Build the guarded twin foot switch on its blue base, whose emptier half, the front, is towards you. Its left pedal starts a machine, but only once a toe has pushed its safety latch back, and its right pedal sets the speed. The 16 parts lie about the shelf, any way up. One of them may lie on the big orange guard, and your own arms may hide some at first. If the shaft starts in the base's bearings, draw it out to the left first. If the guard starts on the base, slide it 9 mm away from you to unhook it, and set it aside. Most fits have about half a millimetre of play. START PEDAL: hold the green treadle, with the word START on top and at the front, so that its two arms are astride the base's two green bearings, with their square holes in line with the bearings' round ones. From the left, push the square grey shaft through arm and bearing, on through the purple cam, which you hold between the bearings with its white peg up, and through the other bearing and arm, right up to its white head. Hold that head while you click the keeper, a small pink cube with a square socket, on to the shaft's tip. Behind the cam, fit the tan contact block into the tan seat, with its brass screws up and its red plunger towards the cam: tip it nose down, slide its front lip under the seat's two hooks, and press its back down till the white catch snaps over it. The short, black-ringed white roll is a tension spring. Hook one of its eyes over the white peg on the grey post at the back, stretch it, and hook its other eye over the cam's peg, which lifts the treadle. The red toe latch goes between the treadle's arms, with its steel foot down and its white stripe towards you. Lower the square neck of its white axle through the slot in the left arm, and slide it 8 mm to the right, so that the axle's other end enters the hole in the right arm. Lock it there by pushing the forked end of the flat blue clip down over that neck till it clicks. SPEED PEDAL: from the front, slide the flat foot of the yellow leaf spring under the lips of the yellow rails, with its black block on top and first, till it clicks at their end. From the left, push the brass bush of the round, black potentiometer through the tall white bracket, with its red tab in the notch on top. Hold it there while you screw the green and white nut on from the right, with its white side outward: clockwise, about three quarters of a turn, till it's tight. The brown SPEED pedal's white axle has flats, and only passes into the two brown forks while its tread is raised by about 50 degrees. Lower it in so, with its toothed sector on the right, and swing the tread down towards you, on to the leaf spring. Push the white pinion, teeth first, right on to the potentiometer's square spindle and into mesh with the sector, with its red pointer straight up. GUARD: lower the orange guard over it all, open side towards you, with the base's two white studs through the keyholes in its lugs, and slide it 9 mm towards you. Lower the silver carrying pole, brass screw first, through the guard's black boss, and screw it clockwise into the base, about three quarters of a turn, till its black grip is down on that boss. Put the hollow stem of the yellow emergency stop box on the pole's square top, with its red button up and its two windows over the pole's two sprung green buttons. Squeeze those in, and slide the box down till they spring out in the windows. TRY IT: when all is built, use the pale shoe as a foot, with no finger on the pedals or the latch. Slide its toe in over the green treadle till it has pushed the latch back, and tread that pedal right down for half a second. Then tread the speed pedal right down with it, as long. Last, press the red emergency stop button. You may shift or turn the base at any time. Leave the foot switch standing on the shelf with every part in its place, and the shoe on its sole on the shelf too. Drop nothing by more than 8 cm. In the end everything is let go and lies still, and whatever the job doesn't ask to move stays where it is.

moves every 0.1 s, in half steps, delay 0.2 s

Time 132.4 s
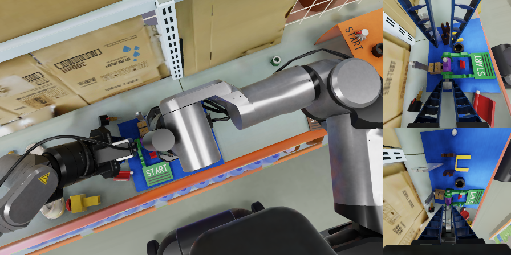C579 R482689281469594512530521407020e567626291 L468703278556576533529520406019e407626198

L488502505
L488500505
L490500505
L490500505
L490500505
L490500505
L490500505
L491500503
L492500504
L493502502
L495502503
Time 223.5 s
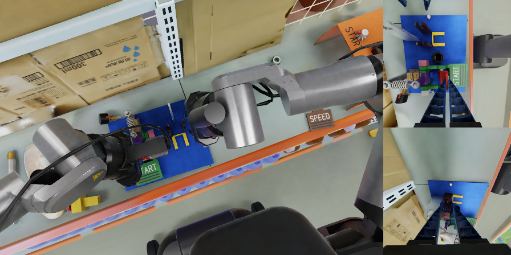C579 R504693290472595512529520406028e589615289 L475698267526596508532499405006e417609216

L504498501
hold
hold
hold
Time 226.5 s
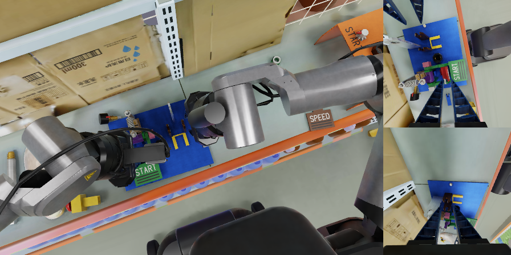C579 R504693290472595512529520406028e589615289 L473691267527596508511505401016e416608214

L482488498512540502500e489512482
L480490498513542500500e490510480
L480490496513540500500e490510480
L480488496512538502500e490510480
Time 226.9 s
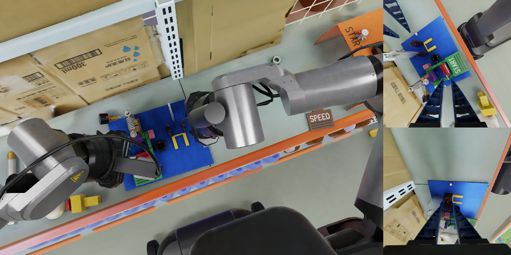C579 R504693290472595512529520406028e589615289 L470689267529595508480514403016e414610210

L480488496512538502500e491508482
L480490496510536501500e493508483
L480492496510532503500e492506485
L485492495508528502500e494506486
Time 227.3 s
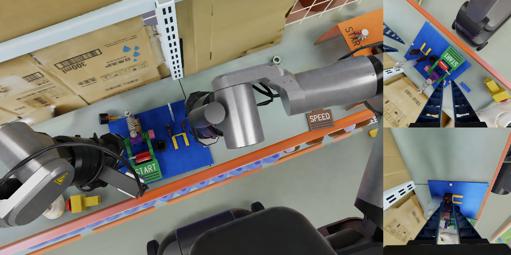C579 R504693290472595512529520406028e589615289 L466686266530595508452522415016e412611206

L487494496506522500500e495504488
L489496496504516499500e495504488
L492500498502508501500e498502493
Le499502497
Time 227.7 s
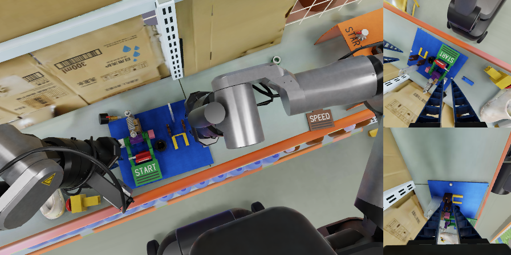C579 R504693290472595512529520406028e589615289 L463685265530595507436526428016e411612204

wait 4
Le499500497
L497502501502504501500e499502497
L496502501504510501500e499504497
L496504501504514501500e499506497
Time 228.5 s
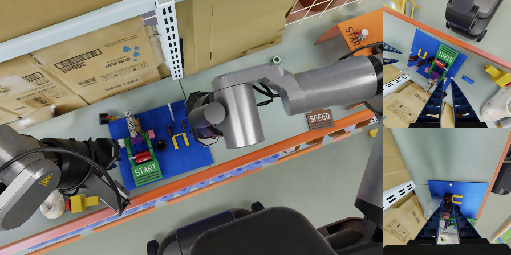C579 R504693290472595512529520406028e589615289 L463685265530595507433527430016e411613203

L493506502506516502500e498506499
L492508504508520502500e497508497
L493510502508524502500e496510499
L491512501508526502500e496512499
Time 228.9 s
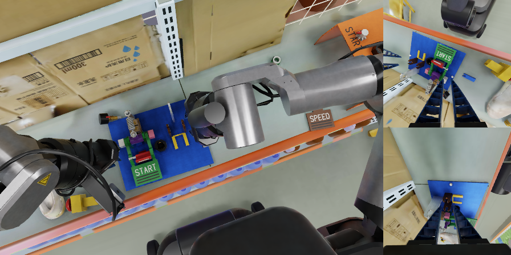C579 R504693290472595512529520406028e589615289 L461685266530595507426528439016e410614203

L489512503508530502500e496514499
L489514503510532503500e497514497
L489514503511534504500e495514496
L489516503511536504500e495516494
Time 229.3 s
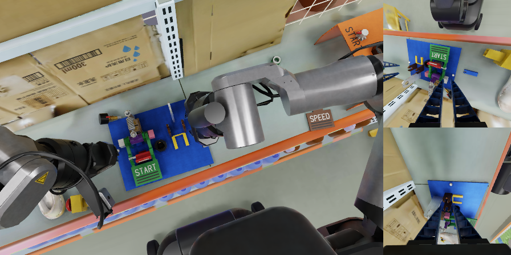C579 R504693290472595512529520406028e589615289 L459688266529595507413530461016e409616202

L487516502511538504500e495518494
L485518500511540504500e495518494
L485518500511542504500e496518492
L484518499513542504500e496518492
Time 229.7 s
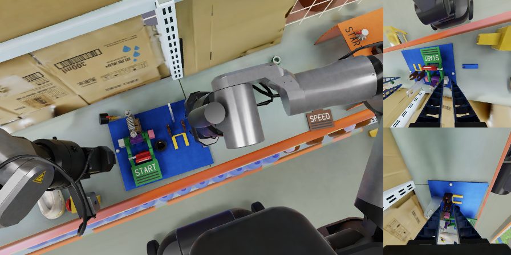C579 R504693290472595512529520406028e589615289 L456691267529595508405529491016e408620201

L484518499513542504500e495518490
L480520498511540505500e497518491
L480520498511540505500e496518492
L482520497513542506500e497518491
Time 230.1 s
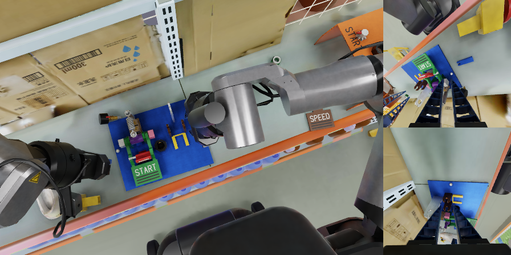C579 R504693290472595512529520406028e589615289 L453694267528596508406526521016e408623200

L481520494513542506500e495518488
L481520494511540505500e497518489
L479520493509540505500e497518489
L479518493509540505500e497516489
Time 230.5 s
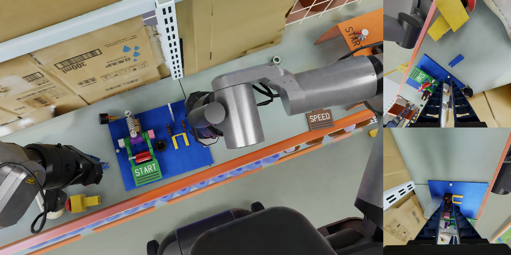C579 R504693290472595512529520406028e589615289 L448698266526596508418517555016e407627197

L482518492509536505500e498516487
L482518492509534505500e498514487
L482518490509534505500e498514487
L482516492509532505500e498512487
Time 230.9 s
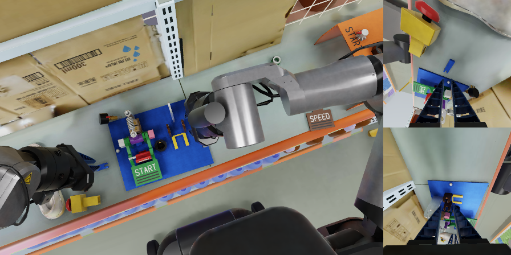C579 R504693290472595512529520406028e589615289 L445701265524597508434510575016e406629196

L482516490507528504500e499512489
L484514491505526504500e499510491
L486512491505524504500e500508494
L487510494505520504500e500508494
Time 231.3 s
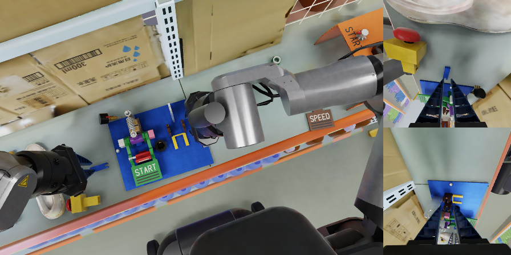C579 R504693290472595512529520406028e589615289 L441705263523597508456503590016e406632193

L489510495503516503500e500508494
L491508495502512501500e499506496
L495506496502510501500e499504497
L497504497e501502498
